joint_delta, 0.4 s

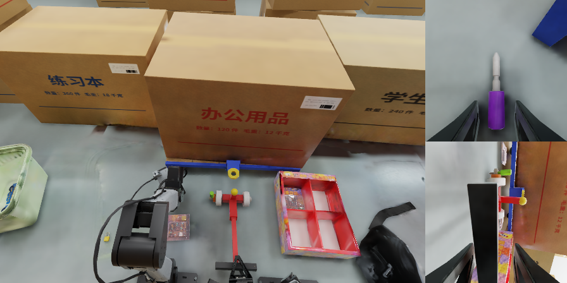R joints 123 110 42 -83 60 66, 59 -24 91, 97 9 -24, 24 1 97, 45. L joints 0 92 36 -6 -20 -31, 328 257 17, 45 34 -83, 60 -80 0, 40. Camera -57 55 863, 62 2 -79, 5 -100 1

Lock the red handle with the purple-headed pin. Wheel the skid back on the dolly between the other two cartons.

R496512499509508509501 L502502493515503506499
